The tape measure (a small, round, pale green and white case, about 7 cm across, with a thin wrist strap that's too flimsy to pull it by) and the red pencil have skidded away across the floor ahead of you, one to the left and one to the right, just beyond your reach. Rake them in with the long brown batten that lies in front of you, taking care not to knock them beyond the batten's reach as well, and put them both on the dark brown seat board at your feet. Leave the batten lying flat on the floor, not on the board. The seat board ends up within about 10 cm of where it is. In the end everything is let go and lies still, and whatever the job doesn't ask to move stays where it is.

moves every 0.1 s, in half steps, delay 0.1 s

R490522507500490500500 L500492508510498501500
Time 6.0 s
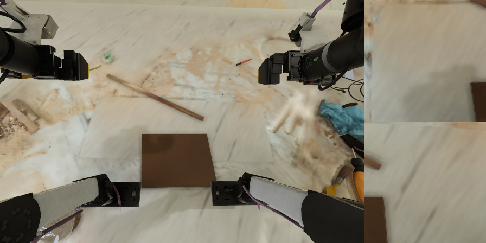C564 R568572318501590545600498501094 L428574318496588547600503502094

R483544511500482500500 L501484518518494501500
R465582520502466500494 L500468534536490502500
R450600531506450502494 L501450546552484503500
R438608542512440503492 L497438556562480504500
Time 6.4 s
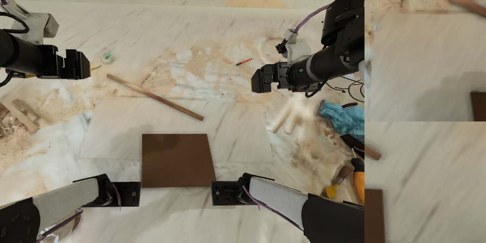C564 R566583319497592540600499509091 L429574320495584553600503504094

R437606554516436503495 L496428564568478504500
R435606558520434503493 L492424571570478504500
R435606560520432505495 L490424573570478504500
R435614560516432505492 L489430561560480503500
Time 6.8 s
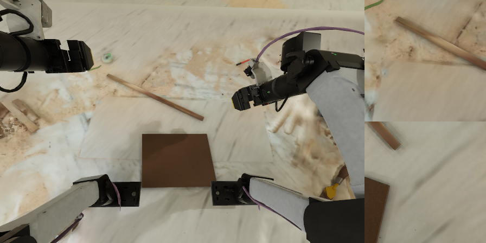C564 R558604322484592536593501538082 L430569328489567573599503513094

R435614560516432505495 L489434547550484503500
R433614558516430505493 L488442531536488502500
R433614556518430507495 L491454517526490501500
R433612552516432507493 L494464508518494499500
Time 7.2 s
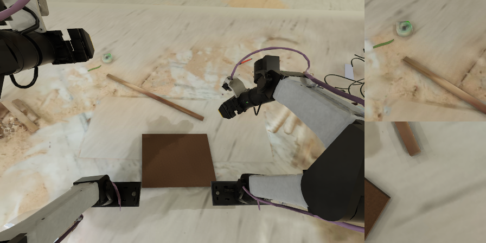C564 R549626329472591530576502565074 L429564335483552584598502519094

R435610548517434509495 L496474504514496499500
R444582537515446509500 L498478502510498499500
R456558529514458507500 L498480500510498499500
R469522520512472507500 L498480500510498499500
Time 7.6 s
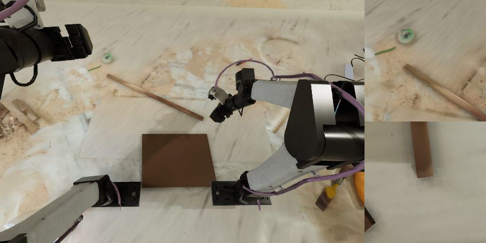C564 R542644334463590522555502583068 L429562336482550585598501520094

R477504513510482507500 L498480500508498500500
R482498505504490508500 L498482500508498500500
R484498501500492508500 L498482500508498500500
R486500497498494506500 L498482500508498500500
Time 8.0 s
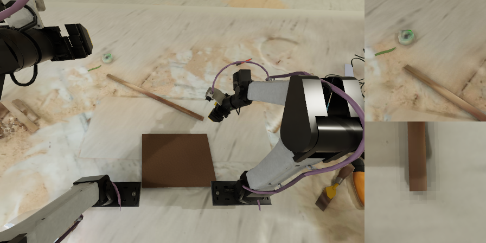C564 R540646336461589525549497587068 L429562336482549585598501520094

R486500497498494506500 L498482500508498500500
R486500497496496506500 L498482500508498500500
R486500497496496506500 L498482500508498500500
R486500495496496506500 L498486500506498500500
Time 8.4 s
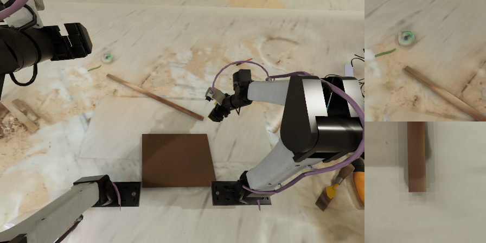C564 R540646337461589525549497587068 L429561336482548586598501520094

R486500495496496506500 L498490500
R486500495496496506500 L498494500
R486500495496496506500 L500496500
R486500495496496506500 L500496500
R488500497496496506500 L500496500
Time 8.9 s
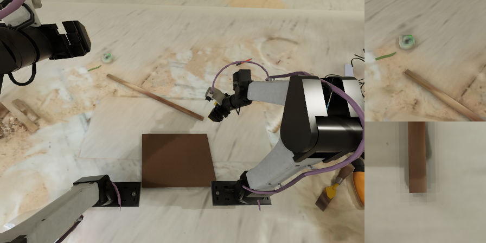C564 R540646337460588525548497588068 L429560336481547586598500521094

R492500496496496504500 L500496500
R496500496 L500496500
R498500496 L500496500
R498500496 L500496500
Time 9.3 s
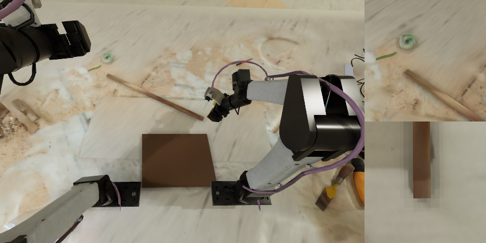C564 R539646337459588524547498588068 L429560336481547586598500521094

L500496500
L500496500
R492514500
R484528503
R472554510500500500492
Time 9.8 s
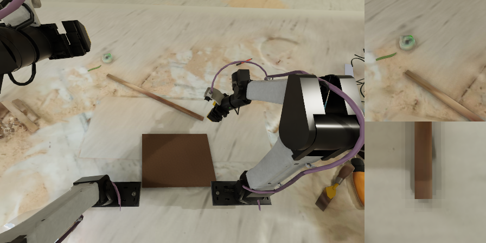C564 R538647336458588522546500589068 L429560336481547586598500521094

R463570518502502500492
R459582522504504500492
R461588522504506500500
R469578524504508500500
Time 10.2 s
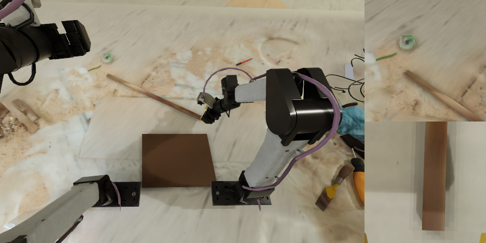C564 R531658338457588519543502590059 L429560336481547586598500521094

R476568527506508498500
R482552529508508498500
R484542533508508496500
R490530533510508495500
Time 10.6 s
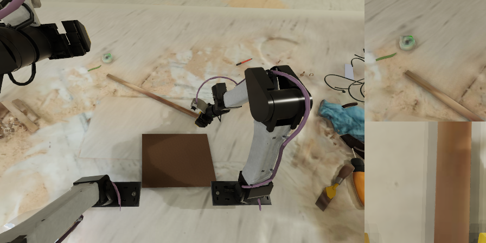C564 R526670338456588518543504590058 L429560336481547586598500521094

R494524530508508496500
R499518522506508496500
R501516520506508496500
R505512516504508496460
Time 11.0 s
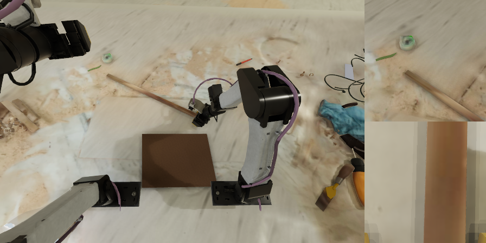C564 R523673341456587520544502590058 L429560336481547586598500521094

R507508512504506496460
R508508508502506496461
R508506506502506496481
R508506506502506496482
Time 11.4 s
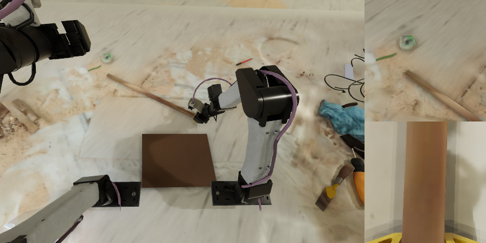C564 R523674342456587521544501590019 L429560336481547586598500521094

R508506506502506496482
R508482506504506498490
R508458506506506502490
R503438512506506506490
R495418520508508508490
R465420556510510507490
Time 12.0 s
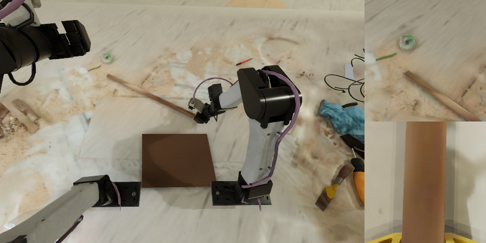C564 R523671341456587521545502589019 L429560336481547586598500521094

R439430586510516507490
R412444615510520507490
R401462622506522506490
R404484618498526504490
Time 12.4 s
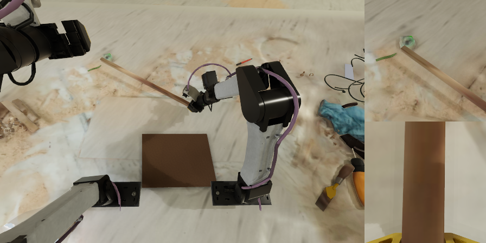C564 R513661355454584529549497587019 L429560336481547586598500521094

R412494613494530500490
R416490613494532500490
R416484617496532500490
R428492602498530498490
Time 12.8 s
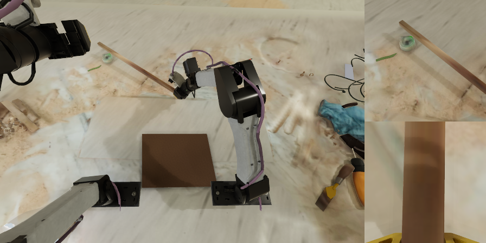C564 R496660374457584532558498582019 L429560336481547586598500521094

R443506583496526496490
R475524546492520494490
R497536520492514492490
R512526505494510494490
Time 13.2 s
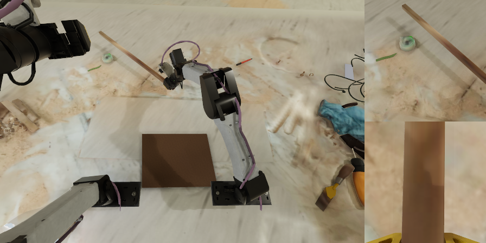C564 R485662386460585535565499576019 L429560336481547586598500521094

R511506509500508496490
R503486520506506500490
R497476526510506501490
R496474528512504503490
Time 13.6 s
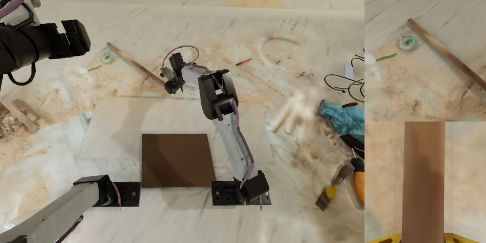C564 R487667384464588530566501575019 L429560336481547586598500521094

R497478526510504503490
R497480524510504503490
R497478524510504503490
R495480524510504503490
R495480524510504503490
R497480524510504503490
R497480524510504503490
R497480524510502503490
R495480524510502503490
R497480526512502503490
R497494526512502503490 L504498500502506500500
R495510526512502503490 L506494502502510500500
R495522526510502501490 L518488501504524500500
R497528524508502500490 L526484503506536500500
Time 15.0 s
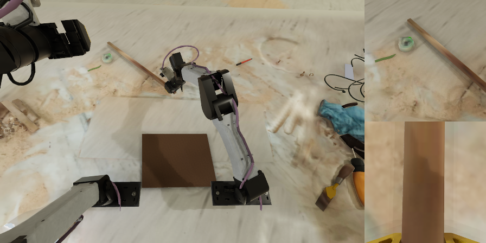C564 R487668384464588530567501574019 L429559336483546587598500520094

R497522520508500500490 L534480502508548498500
R499518512504500498490 L542478502510556497500
R498514504504496496490 L548474501512560497500
R496514498502492496490 L554476503512564497500
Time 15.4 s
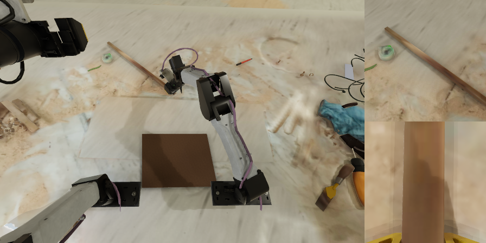C564 R486671386464588532567501574019 L431557335498543590600498503094

R495512488502484496490 L556478503510566497500
R491514482502478496490 L556484505508566498500
R487512475500474496490 L554488501508566498500
R484510471500472498490 L556492497506566496500
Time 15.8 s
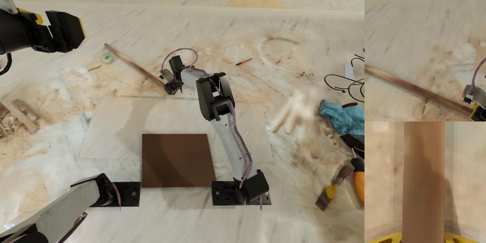C564 R485672385463588531563499578019 L436551336523537590597498476094

R484510467500472498490 L554494493504566494500
R484508467500472498490 L553494489504566494500
R484506463498470498490 L551496487504564494500
R482502461498468498490 L549498483502562492500
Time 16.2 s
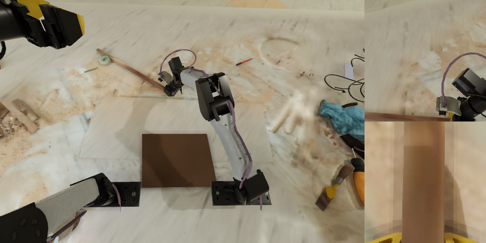C564 R484673383461588528555499583019 L442547337547532582587500451094

R480500459498466500490 L543500484500550492500
R480498457498466500490 L535504482498540492500
R480496457498466500490 L525512481495528490500
R480494457498466500490 L517514483493520490500
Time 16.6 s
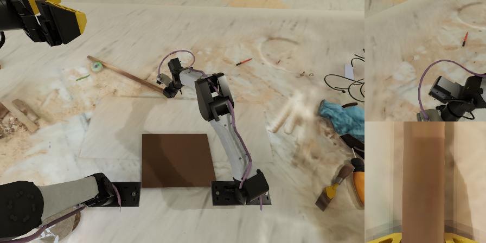C564 R482674380458588523545498589019 L446545336563530572575503434094

R480492457498466500490 L511516487493514490500
R479492453496466500490 L508514492491510490500
R477492451496466500490 L506514496491508490500
R477492451496466500490 L504514496491506490500
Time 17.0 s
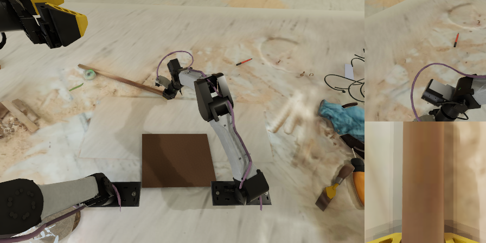C564 R481674377456588519534497594019 L447545335566529569572503431094

R477490451496466500490 L504514496491506490500
R479490451494466500490 L504514496491506490500
R479490451494466500490 L504514496491506490500
R479490453496466500490 L504514496491506490500
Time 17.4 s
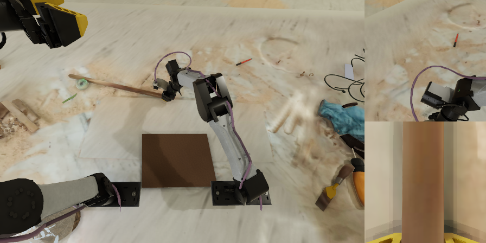C564 R479674373454588513523498597019 L447545335566529569572503430094

R482492457498466500490 L504514496491506490500
R482494461498468500490 L504514498492506492500
R484492465498468500490 L502512498494504494500
R484494465498468502490 L502510498
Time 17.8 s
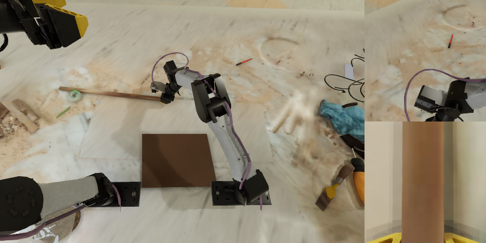C564 R476673368454588506510499599019 L448546335568529567571499429094

R484500465498470502490 L502504498
R484504463496472502490 L502504498
R484504467496474502490 L500504498
R486502471496478504490 L500504498
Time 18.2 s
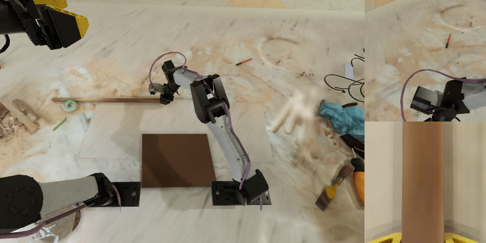C564 R475672366454589501499498600019 L448546335569529567570498429094

R493496480496488506490 L500504498
R499490490496498508490 L502504498
R506464498495506510490 L502504498
R512434507497512512490 L500504498
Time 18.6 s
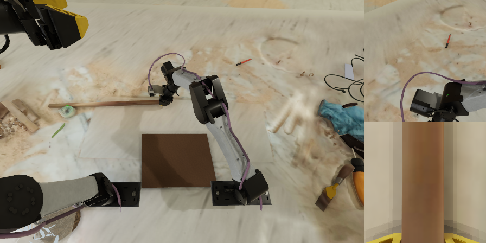C564 R474673363453588498495499600019 L448546335569529567570498429094

R523400517501512514490 L500504498
R531376522503512516490 L500504498
R536382530507512518490 L502504498
R538400528507510518490 L502504500
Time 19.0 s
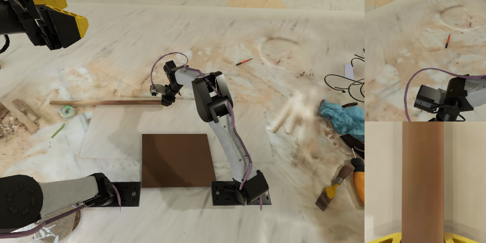C564 R478668362453588498499502600019 L448546334569529567570498429094

R525448517505506516490 L502504500
R513488511503502514490 L500504500
R500492508503498512490 L502504500
R492482508505498512490
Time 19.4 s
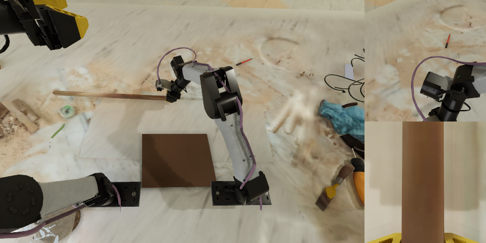C564 R484664364451587500504502600019 L448546334569529567570498429094

R490480509505498512490 L500504500
R490480509505498512490 L502504500
R492482506503498512490 L502504500
R492482504503498512490
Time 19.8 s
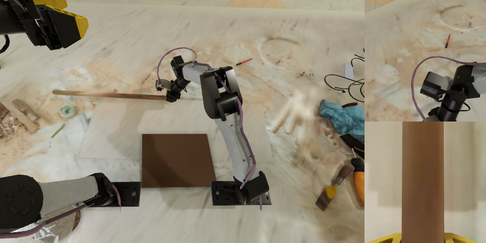C564 R484664365451587501503501600019 L448546334569529567570498429094

R494482504503498512490
R494482504503498512490 L500504500
R492480504503498512490
R492478506503498512490 L500504500
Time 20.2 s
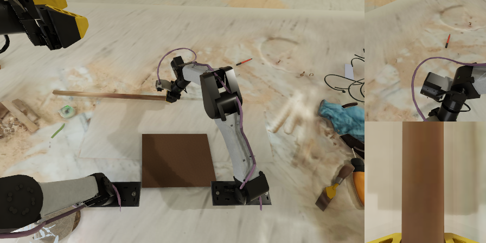C564 R484665364451587501503501600019 L448546334569529567570498429094

R492478506503498512490
R492478504501498512490
R492478504503498512490
R492478504503498512490
R492478504503498512490
R492476506503498510490
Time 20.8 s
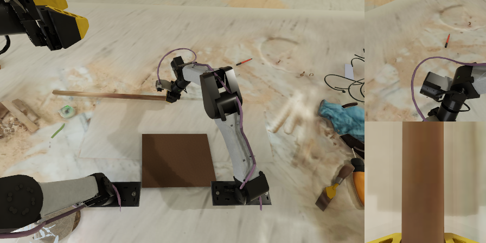C564 R484665364451587501503501600019 L448546334569529567570498429094

R492476506503498512490
R492476506503498512490
R516470507503506512490
R542464508503514512490
R589452511503528512490
R620426529509540514490
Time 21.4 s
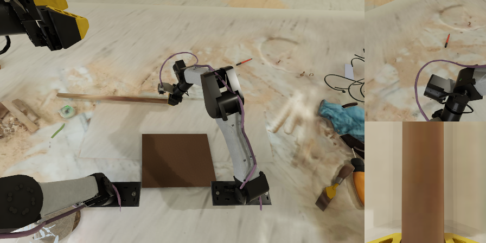C564 R488669361452588499506505600019 L448546334569529566570498429094

R635412548517550513490
R637416556523552513490
R635434550523552511490
R637452540518552507490
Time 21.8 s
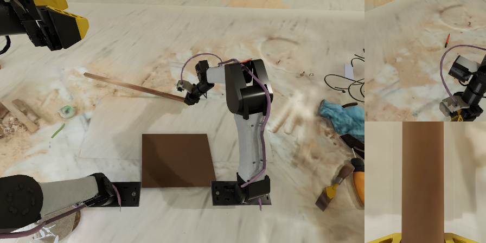C564 R512664362452587510531506595019 L448546334569529566570498429094

R642460536516552505490
R646458538516552503490
R651454542518552501490
R653450541520552501490
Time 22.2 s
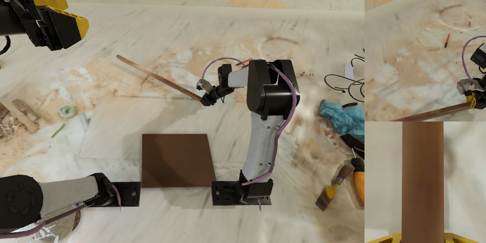C564 R535664362456587523555506583019 L448546334569529566570498429094

R652452537520552499490
R654456533518552499490
R656456533516552497490
R658456533516552497490
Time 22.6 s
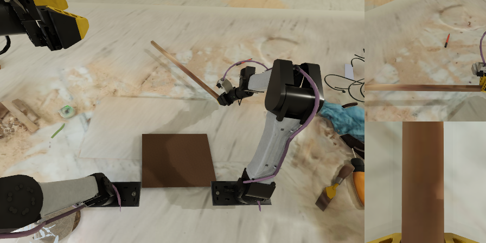C564 R560663364465587535576505565019 L448546334569529566570498429094

R660458531516552497490
R662456533516552495490
R666456537516552495490
R668462537516552493490
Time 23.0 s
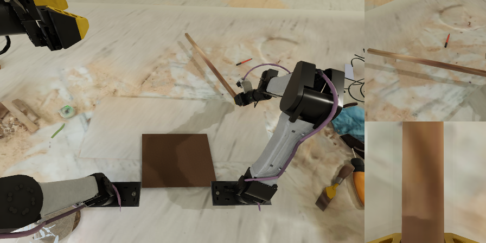C564 R584662365476587543591504542019 L448546334569529566570498429094

R668476529512552495490
R665490519508554498490
R665496513504554498490
R665492511504554498490
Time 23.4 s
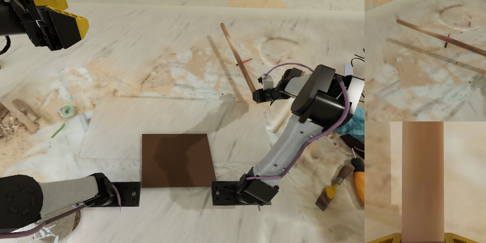C564 R609659368491585551599501517019 L448546334569529566570498429094

R645498510502548496490
R625506507500542496490
R576518504498528498490
R542526502496516498490
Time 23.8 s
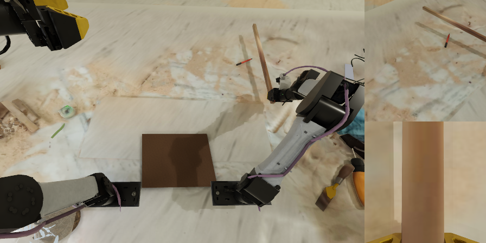C564 R630661369503586551600500494019 L448546334569529566570498429094

R522516501498508498490
R516502507502506498490
R519486513506504496490
R521478517508504494490
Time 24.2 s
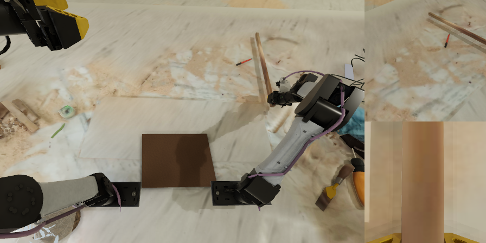C564 R632667367503588547599502490019 L448546334569529566570498429094

R521478517508504494490
R521482515508504494490
R521482513508504494490
R521482513508504494490
R521482513508504494490
R519482513508504494490
R521482513508504494490
R519482513508504494490
R519482513508504494490
R519482513508504494490
R521482513508502494490
R519502513504502494490
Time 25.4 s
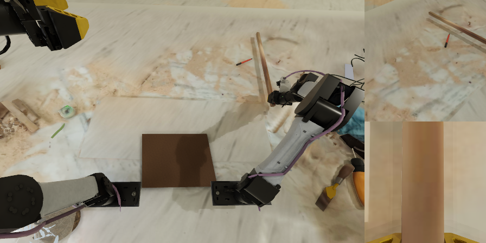C564 R632666367503588547599502489019 L448546334569529566570498429094

R519520513500502494490
R519532511498502494490
R514536507494502494490
R506528504496498496490
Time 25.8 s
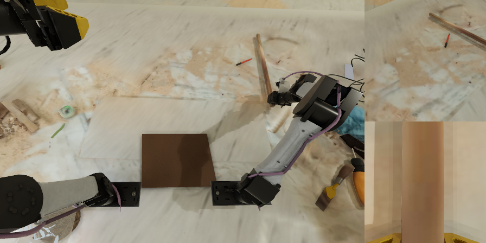C564 R634670368504589546599501489019 L448546334569529566570498429094

R502518502496496496490
R494518492494490496490
R487520487494486496490
R477520479494476496490
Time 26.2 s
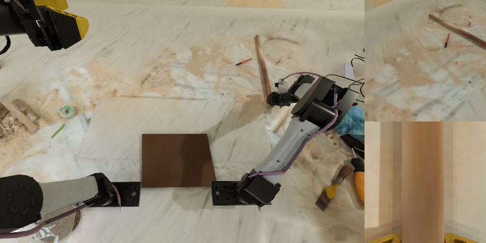C564 R634671369505589546599500490019 L448546334569529566570498429094

R466522474494470498490
R458520466494464500490
R454512463492462500490
R454504461492460500490
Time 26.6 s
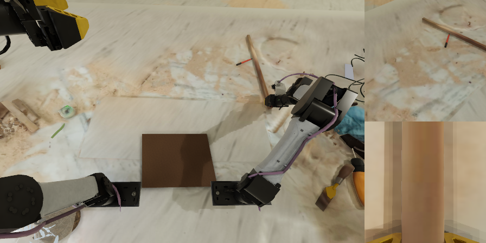C564 R631673368501588547600498501019 L448546334569529566570498429094

R449504457492460502490
R447502455492460504490
R445502453492460504490
R445502451492460506490
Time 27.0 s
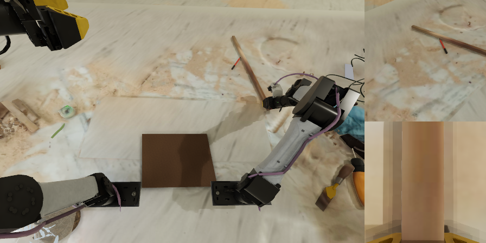C564 R627673365495588547598496518019 L448546334569529566570498429094

R445500451490460507490
R445500449490460507490
R445500449490460507490
R443498447490460507490
